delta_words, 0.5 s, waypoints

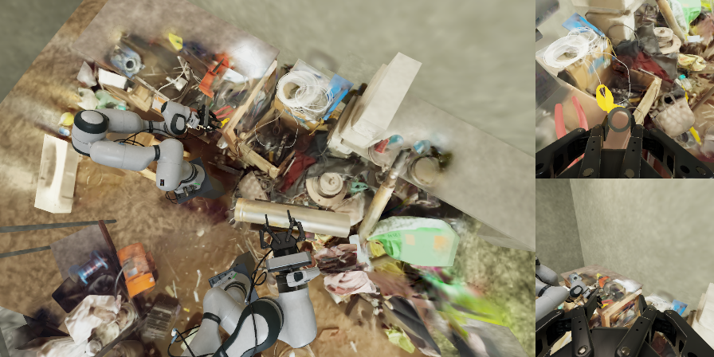R 29 720 -15, -19 25 95, 98 0 20, 70. L -321 1344 547, 67 74 2, -6 8 -99, 37. Camera 1394, 0 99 14, 100 0 0

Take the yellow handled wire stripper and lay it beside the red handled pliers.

R right 0 close 1 L left 5 down 24 away 12 tipaway 1 tipleft 2 close 37
